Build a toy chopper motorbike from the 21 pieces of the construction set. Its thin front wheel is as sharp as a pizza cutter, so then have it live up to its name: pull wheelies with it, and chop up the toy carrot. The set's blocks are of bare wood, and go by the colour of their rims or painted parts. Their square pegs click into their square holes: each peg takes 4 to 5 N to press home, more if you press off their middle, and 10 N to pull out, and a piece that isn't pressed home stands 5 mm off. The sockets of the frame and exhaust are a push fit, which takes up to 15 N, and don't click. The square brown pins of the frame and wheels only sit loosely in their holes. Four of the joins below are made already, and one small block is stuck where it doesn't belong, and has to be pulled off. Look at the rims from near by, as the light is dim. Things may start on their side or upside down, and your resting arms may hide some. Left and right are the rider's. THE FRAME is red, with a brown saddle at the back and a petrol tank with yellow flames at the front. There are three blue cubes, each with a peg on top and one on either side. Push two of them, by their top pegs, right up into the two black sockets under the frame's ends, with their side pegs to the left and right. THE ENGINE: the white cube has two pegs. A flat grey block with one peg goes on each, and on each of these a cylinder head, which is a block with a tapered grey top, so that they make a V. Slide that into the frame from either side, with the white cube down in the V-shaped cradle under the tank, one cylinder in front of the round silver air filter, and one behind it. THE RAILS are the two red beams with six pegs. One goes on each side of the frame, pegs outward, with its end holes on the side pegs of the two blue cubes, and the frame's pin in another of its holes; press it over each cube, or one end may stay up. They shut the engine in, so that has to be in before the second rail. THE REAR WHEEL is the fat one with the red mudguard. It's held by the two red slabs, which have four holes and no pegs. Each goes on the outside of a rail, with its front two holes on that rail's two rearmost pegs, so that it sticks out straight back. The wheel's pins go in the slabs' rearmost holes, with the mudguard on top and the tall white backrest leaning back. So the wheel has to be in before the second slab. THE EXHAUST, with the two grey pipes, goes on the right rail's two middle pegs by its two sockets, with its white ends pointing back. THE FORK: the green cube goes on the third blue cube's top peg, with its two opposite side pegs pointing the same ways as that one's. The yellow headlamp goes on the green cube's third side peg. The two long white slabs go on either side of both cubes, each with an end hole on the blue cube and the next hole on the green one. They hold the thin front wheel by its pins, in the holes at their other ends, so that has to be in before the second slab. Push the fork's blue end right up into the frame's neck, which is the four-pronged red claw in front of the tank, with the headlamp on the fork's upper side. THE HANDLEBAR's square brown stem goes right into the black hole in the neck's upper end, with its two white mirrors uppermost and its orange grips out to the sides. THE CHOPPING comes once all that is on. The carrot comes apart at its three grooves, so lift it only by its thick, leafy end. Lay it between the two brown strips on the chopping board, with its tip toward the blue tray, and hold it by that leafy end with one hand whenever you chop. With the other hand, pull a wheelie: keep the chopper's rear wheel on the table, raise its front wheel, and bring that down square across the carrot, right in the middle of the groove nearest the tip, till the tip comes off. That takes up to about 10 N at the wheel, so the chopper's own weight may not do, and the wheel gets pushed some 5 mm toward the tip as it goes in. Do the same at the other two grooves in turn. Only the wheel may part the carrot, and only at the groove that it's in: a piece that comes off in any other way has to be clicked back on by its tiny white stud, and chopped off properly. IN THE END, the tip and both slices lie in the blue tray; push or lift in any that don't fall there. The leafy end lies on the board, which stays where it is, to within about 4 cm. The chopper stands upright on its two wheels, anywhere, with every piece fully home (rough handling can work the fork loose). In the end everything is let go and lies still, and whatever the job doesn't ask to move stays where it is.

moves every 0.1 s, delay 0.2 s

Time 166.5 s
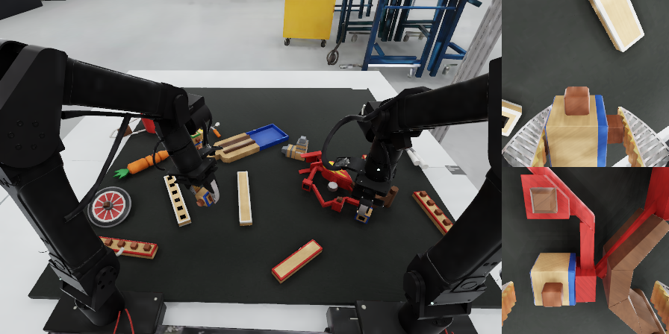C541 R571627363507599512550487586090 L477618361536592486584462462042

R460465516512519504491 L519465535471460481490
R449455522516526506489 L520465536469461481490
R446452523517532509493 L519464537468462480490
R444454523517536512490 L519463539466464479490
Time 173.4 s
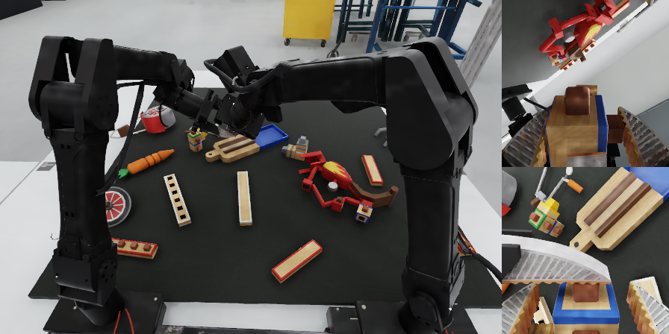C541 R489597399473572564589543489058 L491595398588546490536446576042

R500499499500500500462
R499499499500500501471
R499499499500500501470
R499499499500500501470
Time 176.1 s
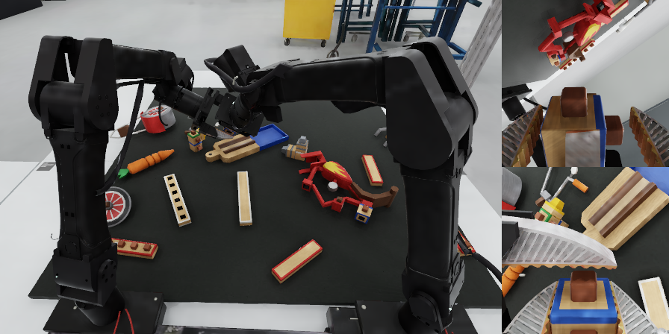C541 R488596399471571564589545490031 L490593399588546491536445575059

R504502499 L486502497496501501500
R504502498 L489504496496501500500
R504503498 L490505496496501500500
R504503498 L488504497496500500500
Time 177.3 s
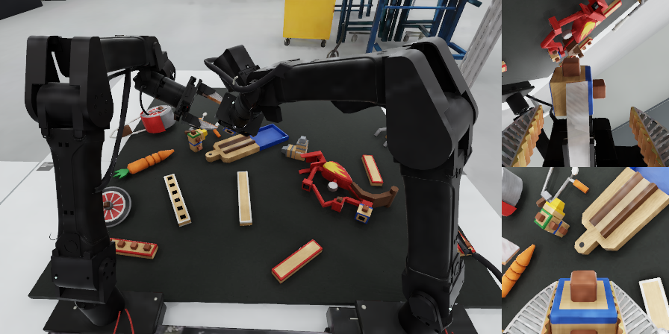C541 R487596399471571564589545490031 L481588400588546492536444574059

R503502498 L496506498496500500500
R503502498 L496506498496500500500
R503501498 L496506498496500500500
R503501498 L496507499497500500500
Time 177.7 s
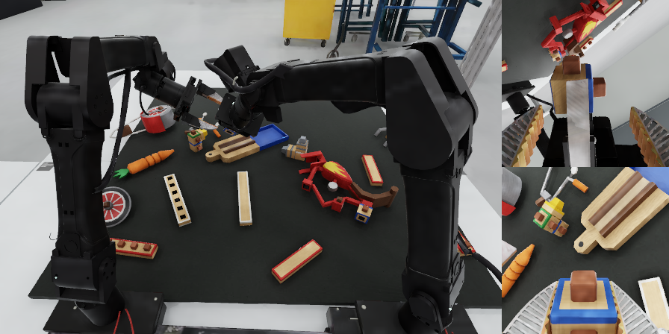C541 R488596399471571564589545490031 L481587399588546491537444574059

R503502498 L496507499497500500500
R503502499 L496507499497500500500
R503501499 L496507499496499500500
R503501499 L496507499496499500500
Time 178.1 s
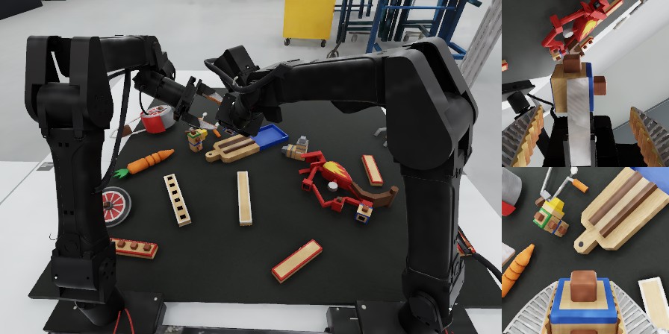C541 R488596399471571564589545490031 L481587399588546491537444574059

R503501498 L496507499496499500500
R503502499 L496507499496499500500
R503502499 L497507499496499500500
R503501498 L496507499496499500500
R503501498 L497507499496500500500
R503502498 L498507499496500500500
R503501499 L498507499496500500500
R503501499 L498505499
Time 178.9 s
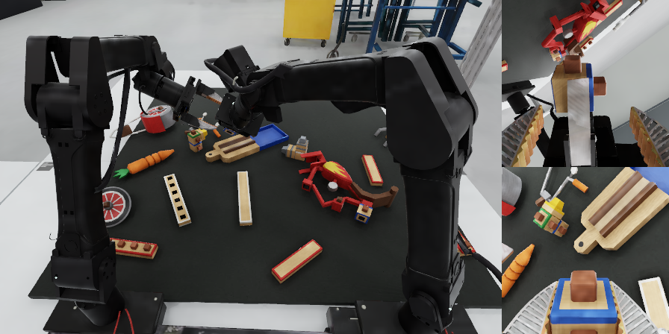C541 R488596399471571564589545490031 L481588399588546491537445575059

R503502498 L498504499
R503501498 L498504499
R503501498 L498503499
R503501499 L499502499
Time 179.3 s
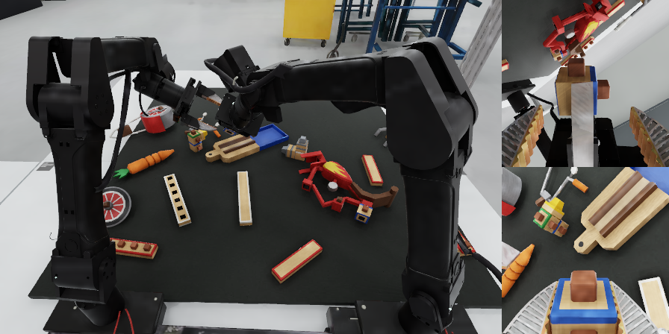C541 R488596399471571564589545490031 L480589399588546490537446576059

R503501499
R503501498
R509506495497501497490
R515511493494502495490
R532522484487504492490
R546530477480505489490
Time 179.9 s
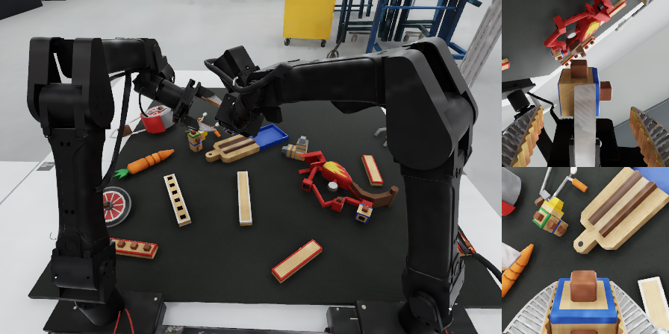C541 R488597398472572563589544490031 L480589399588546490536446576059

R562539470474508487490
R569539465471509487490
R571539460468510488490
R571539456467511489490
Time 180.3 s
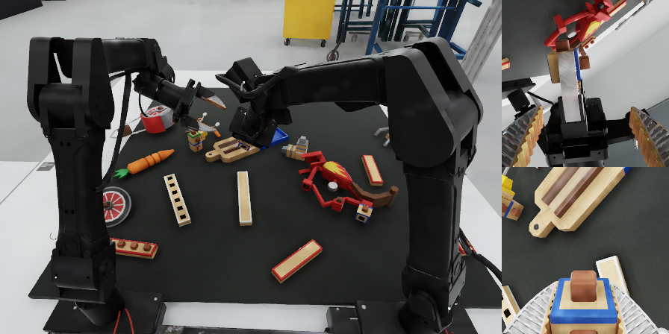C541 R502609393483586549592532476031 L480589399588546490537446576059

R569538455466511490490
R566538453466511490490
R554533457470509492490
R544533461474508493490
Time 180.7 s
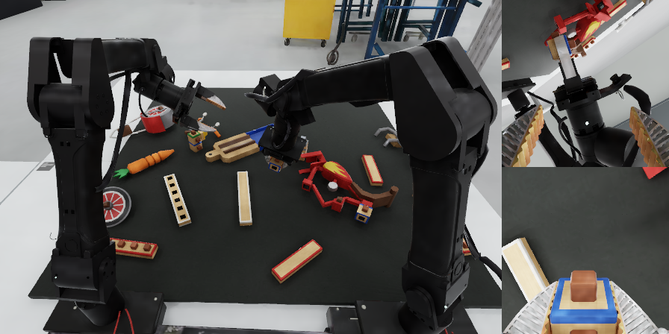C541 R522621385495597524590515458031 L480589399588546490537447576059

R529532469480504495490
R520532475484502495490
R513527480487501496490
R510521485490500496490
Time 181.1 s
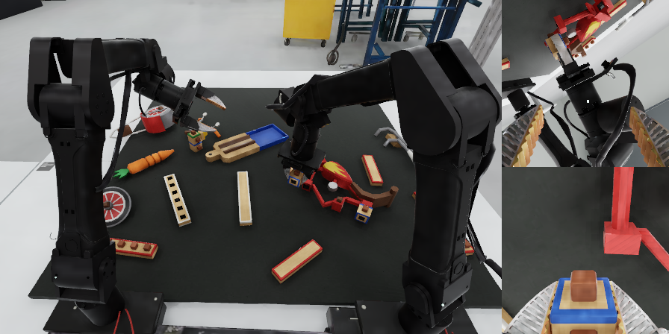C541 R531628379498600509587506451031 L480589399588546490536447576059

R508514489493500497490
R508511491494500497490
R509510490494500497490
R509510490494500497490
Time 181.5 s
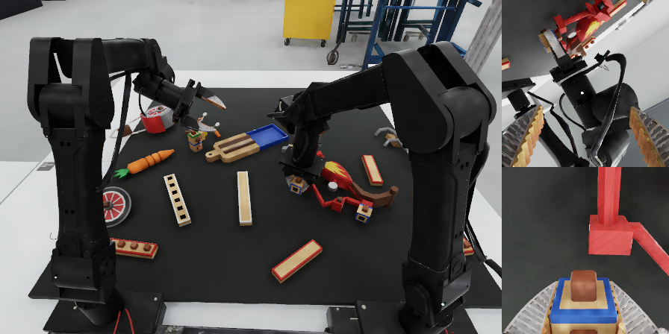C541 R531631377498600506587505451031 L480589399588546490536447576059

R509510490493500497490
R508508491493500497490
R508508491494500497490
R508508491494500496490
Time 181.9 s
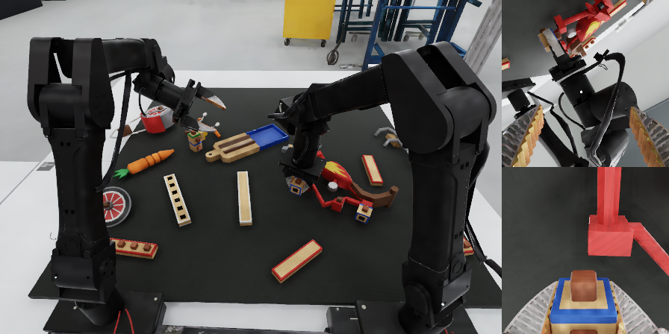C541 R531631377498600506587505450031 L480589399588546490536447576059

R508508491494500496490
R508508491494500496490
R508508491494500496490
R508508491494500497490
R508507491494500497490
R508504492495500497490
R507503492495500497490
R507503492495500497490
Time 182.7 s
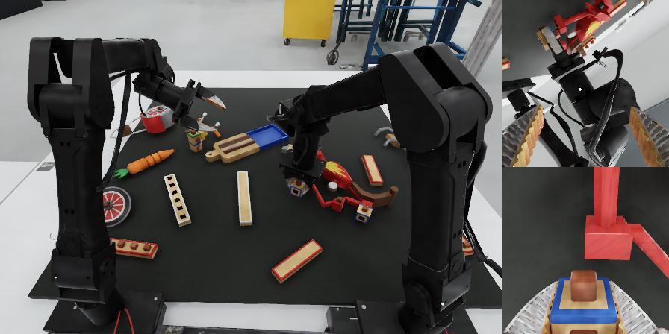C541 R531633377499600505587503450031 L480589399588546490536447576059

R507502492495500497490
R507502492496500498490
R506501492496500498490
R506501493496500498490
R506501493496500498490
R506501493496500498490
R506501493496500498490
R506501492496500498490
R505501493496500498490
R504501494497500498490
